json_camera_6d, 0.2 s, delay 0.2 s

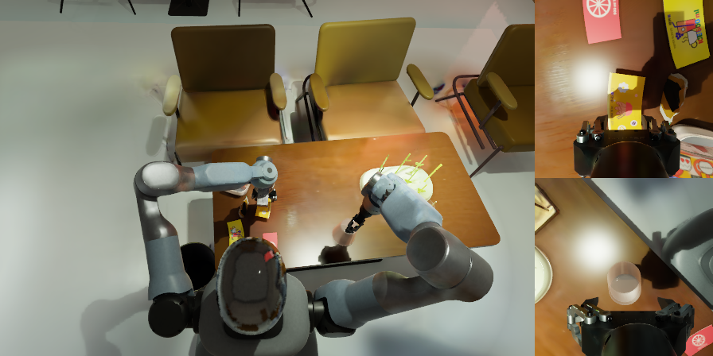R 323 166 1152, -10 44 89, -63 66 -40, 99. L -12 98 1314, 0 37 93, -100 -8 3, 57. Camera 1231, 2 -50 -87
{"right": {"position": [0.323, 0.166, 1.152], "rotation": [0.766, 0.607, -0.213, -0.635, 0.663, -0.397], "gripper": 0.099}, "left": {"position": [-0.012, 0.098, 1.314], "rotation": [-0.086, 0.925, -0.370, -0.996, -0.078, 0.035], "gripper": 0.057}}

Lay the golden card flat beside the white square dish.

{"right": {"position": [0.323, 0.166, 1.152], "rotation": [0.766, 0.606, -0.214, -0.635, 0.662, -0.397], "gripper": 0.100}, "left": {"position": [-0.003, 0.046, 1.347], "rotation": [-0.109, 0.926, -0.361, -0.994, -0.102, 0.038], "gripper": 0.046}}
